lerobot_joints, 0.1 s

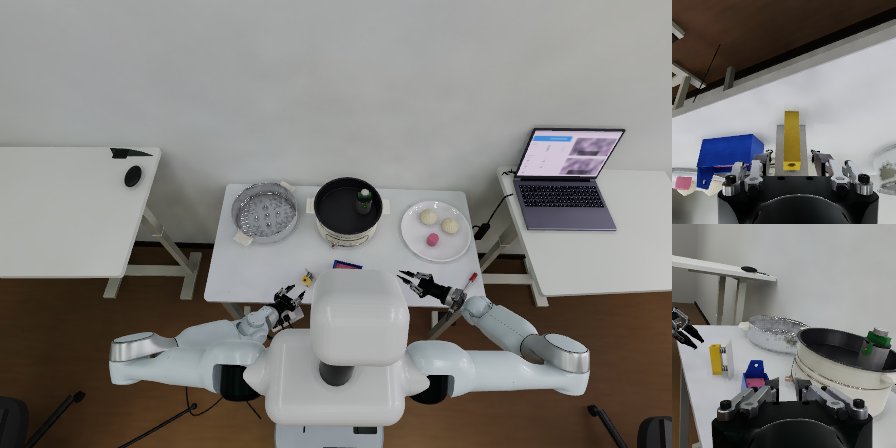R joints -24 5 -57 97 52 42 -23, 394 -246 201, 54 81 -25, 84 -50 18, 20. L joints 43 -21 48 -119 126 3 26, 373 141 87, 71 -43 -56, 51 86 -2, 43. Camera -128 10 1465, 50 -1 -86, 0 -100 1
{"right_j1.pos": -24.2, "right_j2.pos": 4.9, "right_j3.pos": -56.5, "right_j4.pos": 97.2, "right_j5.pos": 52.3, "right_j6.pos": 42.1, "right_j7.pos": -23.3, "right_grip.pos": 23, "left_j1.pos": 42.9, "left_j2.pos": -20.9, "left_j3.pos": 48.2, "left_j4.pos": -119.1, "left_j5.pos": 125.9, "left_j6.pos": 3.0, "left_j7.pos": 26.4, "left_grip.pos": 52}

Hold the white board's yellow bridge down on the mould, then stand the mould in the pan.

{"right_j1.pos": -24.2, "right_j2.pos": 4.9, "right_j3.pos": -56.5, "right_j4.pos": 97.2, "right_j5.pos": 52.3, "right_j6.pos": 42.1, "right_j7.pos": -23.4, "right_grip.pos": 24, "left_j1.pos": 42.4, "left_j2.pos": -22.6, "left_j3.pos": 48.3, "left_j4.pos": -117.1, "left_j5.pos": 126.8, "left_j6.pos": 2.2, "left_j7.pos": 26.2, "left_grip.pos": 53}
